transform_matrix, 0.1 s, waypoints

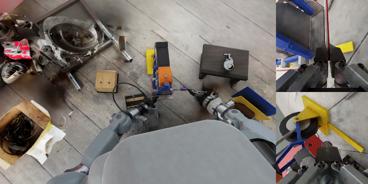R 313 -310 140, 75 41 -51, -60 12 -79, 0. L 309 -128 123, 40 -75 -53, -71 12 -69, 4. Camera 102 32 1203, 24 -5 -97, -22 -98 0
right matrix: 0.267 -0.603 0.751 0.313 -0.903 0.116 0.414 -0.310 -0.337 -0.789 -0.514 0.140; gripper: 0.000
left matrix: -0.580 -0.711 0.398 0.309 -0.656 0.117 -0.746 -0.128 0.483 -0.693 -0.534 0.123; gripper: 0.004

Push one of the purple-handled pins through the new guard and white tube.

right matrix: 0.267 -0.599 0.755 0.314 -0.903 0.119 0.414 -0.294 -0.338 -0.792 -0.509 0.140
left matrix: -0.578 -0.712 0.398 0.308 -0.657 0.117 -0.745 -0.128 0.484 -0.692 -0.536 0.123; gripper: 0.000
